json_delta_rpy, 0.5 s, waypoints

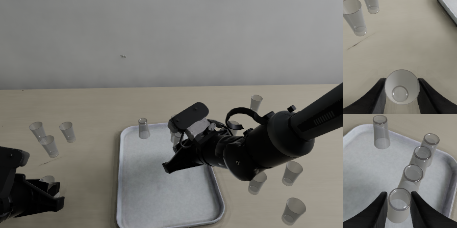R 389 -42 54, 66 42 -62, 57 -82 5, 25. L 288 245 48, 73 -14 -67, -19 -98 0, 32. Camera 6 -21 462, 78 1 -63, 0 -100 -2

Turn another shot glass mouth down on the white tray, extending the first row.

{"right": {"position": {"x": -3.4, "y": -3.9, "z": 8.9}, "rotation": {"roll": 3.3, "pitch": 1.5, "yaw": -1.2}, "grip": 0.41}, "left": {"position": {"x": 8.3, "y": -15.9, "z": 53.2}, "rotation": {"roll": -9.0, "pitch": -1.4, "yaw": 3.3}, "grip": 0.29}}
